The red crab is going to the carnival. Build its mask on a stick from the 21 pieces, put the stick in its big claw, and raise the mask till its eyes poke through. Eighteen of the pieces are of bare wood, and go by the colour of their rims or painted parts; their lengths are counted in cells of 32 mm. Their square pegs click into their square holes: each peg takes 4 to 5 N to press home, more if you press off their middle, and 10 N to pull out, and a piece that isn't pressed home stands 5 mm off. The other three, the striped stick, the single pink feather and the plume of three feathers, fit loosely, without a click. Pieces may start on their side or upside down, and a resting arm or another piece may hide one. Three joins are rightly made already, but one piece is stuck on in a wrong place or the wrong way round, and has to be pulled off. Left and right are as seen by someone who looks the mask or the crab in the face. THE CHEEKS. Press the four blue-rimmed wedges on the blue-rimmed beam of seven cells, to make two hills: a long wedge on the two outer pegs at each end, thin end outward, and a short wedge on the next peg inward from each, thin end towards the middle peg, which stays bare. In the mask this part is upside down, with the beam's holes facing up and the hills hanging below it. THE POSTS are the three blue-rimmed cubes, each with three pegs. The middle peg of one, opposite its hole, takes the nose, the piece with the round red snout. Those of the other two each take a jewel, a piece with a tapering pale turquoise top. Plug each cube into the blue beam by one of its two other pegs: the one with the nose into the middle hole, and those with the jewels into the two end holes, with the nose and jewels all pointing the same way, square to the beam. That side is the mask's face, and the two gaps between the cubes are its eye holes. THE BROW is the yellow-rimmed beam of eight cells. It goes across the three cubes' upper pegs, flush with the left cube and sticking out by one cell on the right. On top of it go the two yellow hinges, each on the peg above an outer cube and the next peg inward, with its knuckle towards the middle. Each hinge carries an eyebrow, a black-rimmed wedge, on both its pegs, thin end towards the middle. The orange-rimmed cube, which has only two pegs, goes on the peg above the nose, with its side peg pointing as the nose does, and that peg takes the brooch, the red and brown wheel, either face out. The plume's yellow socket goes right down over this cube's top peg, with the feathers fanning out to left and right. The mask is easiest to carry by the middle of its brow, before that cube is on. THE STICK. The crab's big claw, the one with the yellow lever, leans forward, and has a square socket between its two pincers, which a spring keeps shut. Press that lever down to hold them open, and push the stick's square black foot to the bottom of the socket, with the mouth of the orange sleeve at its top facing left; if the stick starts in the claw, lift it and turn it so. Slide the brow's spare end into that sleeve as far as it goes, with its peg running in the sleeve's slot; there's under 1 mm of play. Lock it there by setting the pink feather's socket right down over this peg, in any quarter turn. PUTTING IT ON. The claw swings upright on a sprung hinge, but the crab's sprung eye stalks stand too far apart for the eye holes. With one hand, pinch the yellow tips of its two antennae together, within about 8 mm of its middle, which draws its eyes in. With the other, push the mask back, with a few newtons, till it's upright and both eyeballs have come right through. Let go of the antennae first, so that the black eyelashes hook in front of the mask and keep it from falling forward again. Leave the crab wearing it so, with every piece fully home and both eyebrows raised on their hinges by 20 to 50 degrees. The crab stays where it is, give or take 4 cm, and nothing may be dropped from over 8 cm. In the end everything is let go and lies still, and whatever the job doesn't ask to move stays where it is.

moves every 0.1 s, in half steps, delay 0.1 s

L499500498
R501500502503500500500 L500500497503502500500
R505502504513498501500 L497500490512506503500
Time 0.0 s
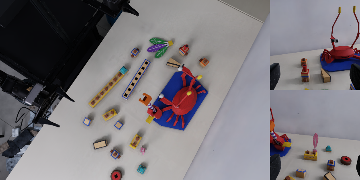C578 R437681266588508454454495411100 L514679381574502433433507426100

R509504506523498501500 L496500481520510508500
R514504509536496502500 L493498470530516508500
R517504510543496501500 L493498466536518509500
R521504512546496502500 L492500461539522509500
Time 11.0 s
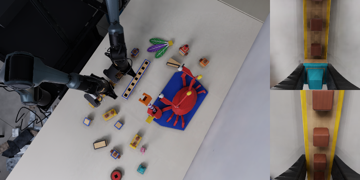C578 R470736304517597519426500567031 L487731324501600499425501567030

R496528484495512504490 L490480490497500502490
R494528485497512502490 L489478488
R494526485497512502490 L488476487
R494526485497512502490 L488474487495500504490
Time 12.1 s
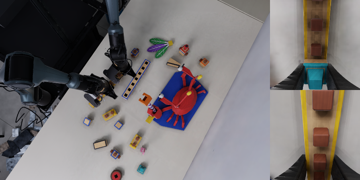C578 R470736304518597519426500567031 L487731324501600500425501566030

R494528485497512502490 L489474485491500501490
R494528485497510502490 L488474487493500500490
R495528486495510504490 L488474487493502500490
R495526486495510504490 L488474487494502502490
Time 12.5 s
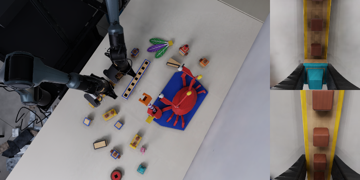C578 R470736304518597519426500567031 L487731324501600500425501566030

R495526486497512502490 L488474487494500505490
R494526485497512502490 L488474487494502505490
R495526486497512502490 L488474487495502504490
R495526486497510502490 L488474487495502504490
R495528486497510502490 L488474487495500504490
R494528485497512502490 L488474487494502505490
R494526485497510502490 L488474487494502505490
R495526486497510502490 L488474487495502504490
R495526486497510502490 L488474487495500504490
R495526486497510502490 L488474487495500504490
R495528486497510502490 L488474487494502505490
R494528485497510502490 L488474487494502505490
R495526486497510502490 L488474487495502504490
R495526486497510502490 L489474488495500504490
R493530483495512504490 L488472487494500505490
R493536480495514504490 L487470485494502505490
R494534482495516504490 L486470483495502506490
R494530482497514502490 L486468483497500510490
R494530482497514502490 L486468483493500510490
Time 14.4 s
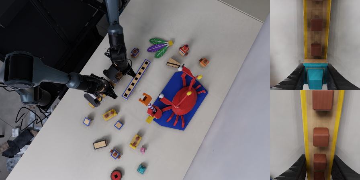C578 R470736304518597519426501567031 L487731324501600500425501566030

R494530482497514502490 L486468481489500508490
R494530482497514502490 L486468481486500505490
R494530482497514502490 L486468483487500502490
R494530482495514504490 L486468483490500500490
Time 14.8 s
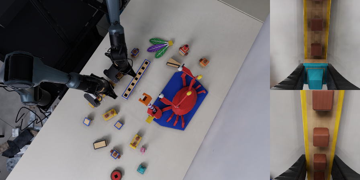C578 R470736304518597519426501567031 L487731324500600499425500566030

R496530481495514504490 L486468483493502497490
R496530481497514502490 L486468483
R494530482497514502490 L484468484497500500490
R494530482497514502490 L486468483498500504490
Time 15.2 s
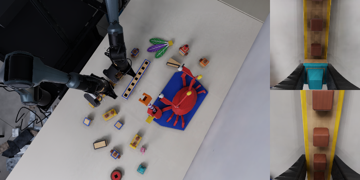C578 R470736304518597519426501567031 L487731324502600499425502566030

R494530482497514502490 L484468482497500507490
R494530482497514502490 L484468482493502507490
R494530482495514504490 L484468482489502508490
R494530482495514504490 L484468482490500507490
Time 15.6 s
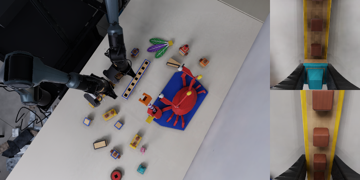C578 R470736304518597519426501567031 L487731324502600501425501566030

R494530482497514502490 L484468484494500505490
R494530482498514504490 L484468484494500505490
R494530482498514504490 L484468484492500506490
R494530482497514502490 L486468483492500506490
R494530482497514502490 L486468483492502506490
R494530482497514502490 L484468484492502506490
R494530482497514502490 L484468484492500506490
R494530482496514505490 L484468484492500506490
R494530482496514505490 L484468484492500506490
R494530482498514504490 L484468484492500506490
R494530482498514504490 L484468484492500506490
R494530482498514504490 L484470484494500505490
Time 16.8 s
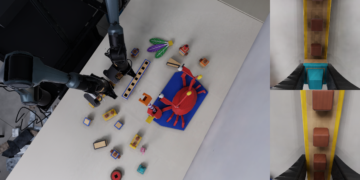C578 R470736304519597518426501567031 L487731324501600500425501566030

R494530482495514504490 L486472483492500503490
R494530482495514504490 L487474485492500503490
R494530482498514504490 L486474483492502503490
R494530482498514504490 L487496489
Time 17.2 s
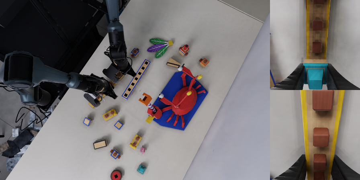C578 R470736304519597518426501567031 L486726322500600496425502566030

R494530482498514504490 L497518507
R494530482498512504490 L501524512507502500490
R494530482498512504490 L502522513507502500490
R494530482496512505490 L502522513507502500490
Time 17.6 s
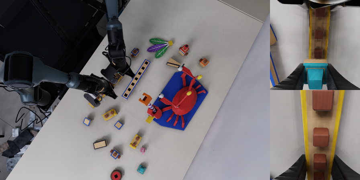C578 R470736304519596518426501567031 L485724320499600493425503566030

R494530482495512504490 L502522513508502497490
R494530482496514505490 L504524512508502497490
R493530483496514505490 L504524512509502499490
R493530483498514504490 L505524514508502497490
R492532481496514505490 L505524514508502497490
R494530482498514504490 L505524514509502499490
R495522486498510504490 L508516519509502499490
R497514492500506503490 L511510522510502497490
R497512492500506503490 L514504527512500496490
R494514495501504504490 L517504527512500496490
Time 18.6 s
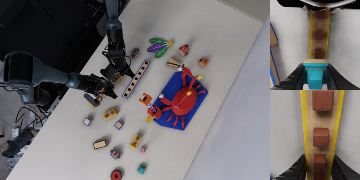C578 R470736304519596518426501567031 L485723320499600492425504566030

R492516496499504506490 L518504529514500495490
R492514496499502506490 L520506528514502495490
R492514496 L519510526512502496490
R493510497501502504490 L521508526512500496490
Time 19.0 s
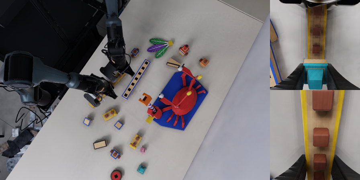C578 R470736304519596518426501567031 L485721321499600494425503566030

R494504502501500504490 L521506526514500495490
R494506502 L520510525514502495490
R494506499 L516514523512502496490
R496506498 L515520521511502495490
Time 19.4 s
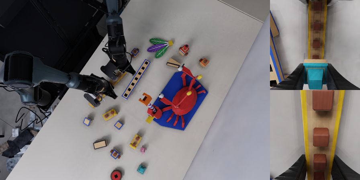C578 R470736304519596518426501567031 L486719322499600495425503566030

R496506498 L514520519509502496490
R496506498 L514522519510500497490
R496506498 L514522519510500497490
R496506498 L512524521512502496490
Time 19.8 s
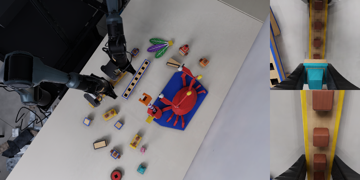C578 R470736304519597518426501567031 L486718322500600494425504566030

R496506498 L511524519512502496490
R496506498 L512524521512502496490
R496506498 L514524519512500496490
R496506498 L514524519512500496490
R496506498 L512524521510500497490
R496506498 L511524519510502497490
R497504500 L520520528512500496490
R500502500501500502490 L528518536512500496490
R500502500501500502521 L545510556512498496490
R499502498500500500521 L558506574513498498490
R499502498501500502517 L557506572513498498490
R497498500 L553508578513500498490
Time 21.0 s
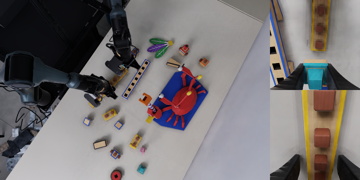C578 R470736304519597518426502568049 L492716328500600494424504564030

R496494501 L552508586513498498490
R496494501 L546510585513500501490
R492478499 L545510586513498501490
R491464494 L541510591513498501490
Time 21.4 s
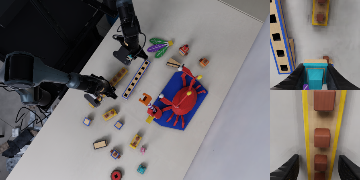C578 R470736304518597518426501567051 L500713338501600494423505563030

R494460495 L530514579513498501490
R506442478501506494500 L516526560511498502490
R515428462501510492500 L507538544511500502490
R527428441502514486500 L501542532511500502490
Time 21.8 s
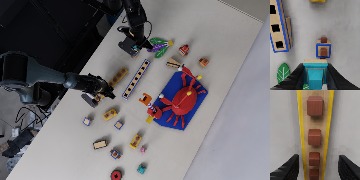C578 R467731302516597519426499568051 L504712347502600495422504562030

R535436428503516483500 L498542521510500503490
R535446426503518483500 L497538517510500503490
R529452420501518484500 L497536517511500502490
R521458416502520486500 L497534517511500502490
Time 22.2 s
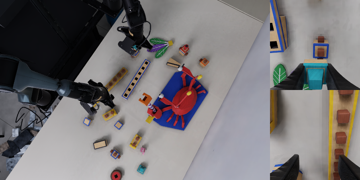C578 R470725292522596517432502574051 L504714348502600494422505562030

R517462417503518488500 L498534518511500502490
R508470425505516489500 L498534518512500503490
R502476437504514492500 L498532518512500503490
R500480448504514495500 L500530520514500502490
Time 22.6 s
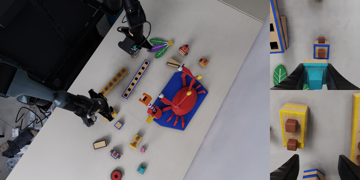C578 R471723278526595517441502581051 L504714348502600494422505562030

R498482457504512495500 L498530518512500503490
R500484463504510495500 L498530518512500503490
R502486469503508493500 L498530518512500503490
R505486477501504494500 L500530520514500502490
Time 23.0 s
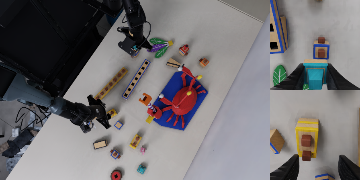C578 R469723273527595517446501584051 L504714348502600494422505562030

R504488482502504496500 L500530520514500502490
R503488480502504496500 L500524517511500502490
R502490479502506496500 L500520517508500501490
R504490478502506496500 L499520516508500501490
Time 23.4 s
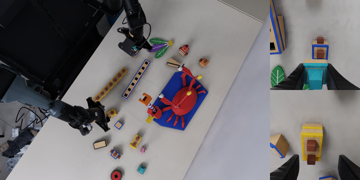C578 R468723270527595517447500585051 L504716348501600496422504562030

R504488482502506496500 L499520516508500501490
R505488487 L501518514508500501490
R507486490 L501518514508500501490
R508486494 L501518514508500501490
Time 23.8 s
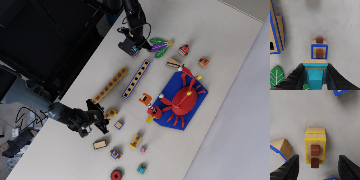C578 R468724268527595517449499586051 L504716348501600496422503562030

R508486494 L502518513507500500490
R508486494 L501518514508500501490
R508486494 L501514512507500500490
R508486494 L503512510
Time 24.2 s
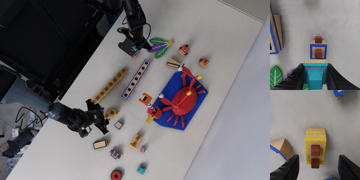C578 R468724268527595517449499586051 L504717349501600497422502562030

R508486494 L501512509
R508488494 L501510509
R506490495 L501510509
R505492496 L503512510
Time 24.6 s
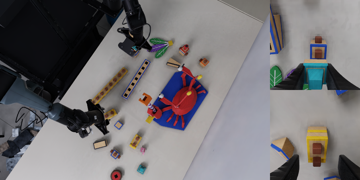C578 R468723268528594517450499586051 L504717349501600497421502562030

R503494498 L501512509
R502494499 L501510509
R502494499 L503510510
R502494499 L501512509
R502494499 L501510509
R502494499 L501510509
R502494499 L501510509
R502496499 L501510509
R502496499 L501510509
L501510509
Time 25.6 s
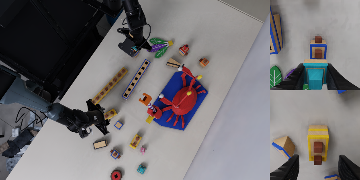C578 R468722267529594517450499586051 L504717349501600498421502562030

L500508507
L501504504
hold
hold
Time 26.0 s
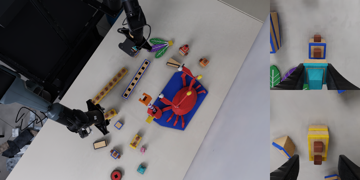C578 R469722267529594517450500586051 L504718350501600499421501562030

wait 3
L497506500
L496508498
L496514498
L498518497500502500490
L499514496
L499514496
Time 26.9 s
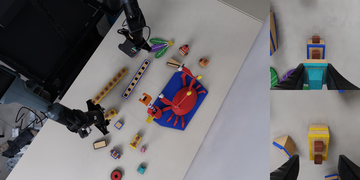C578 R469722267529594517450500586051 L503720350500600500422500562030

L498514497
L498514497
L496512495
L496508495499502498490
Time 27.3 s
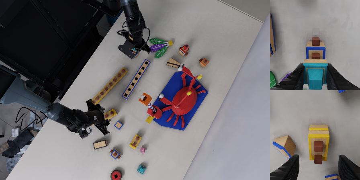C578 R469722267529594517450500586051 L503722350500600500422500562030

L498506497
L499504498
hold
hold
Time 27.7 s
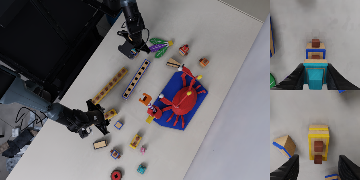C578 R469722267529594517450500586051 L503723350501600500422501563030

hold
L502492499
L503482500500498500490
L504476499
L505472496497496500490
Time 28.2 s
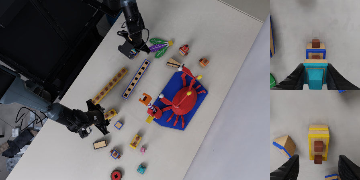C578 R469722267529594517450500586051 L503723349501600500422501563030

L502482496
L501492494
L501500494499500498490
L501502494
